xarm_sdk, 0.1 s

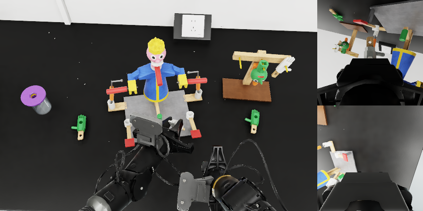R 311 -139 140, 49 6 -87, -87 4 -49, 35. L 446 -63 167, 80 -50 -32, 41 86 -31, 25. Camera 135 -4 824, 49 -2 -87, -3 -100 1
right.set_servo_cartesian([310.9, -139.3, 140.4, -150.9, 4.0, -90.3])
right.set_gripper_position(345)
left.set_servo_cartesian([446.1, -62.7, 167.1, -135.5, 63.5, -164.3])
left.set_gripper_position(251)

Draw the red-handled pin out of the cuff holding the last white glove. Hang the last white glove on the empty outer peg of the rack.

right.set_servo_cartesian([310.9, -139.4, 140.3, -150.9, 4.0, -90.3])
right.set_gripper_position(351)
left.set_servo_cartesian([447.2, -62.4, 166.1, -135.1, 63.3, -163.9])
left.set_gripper_position(0)
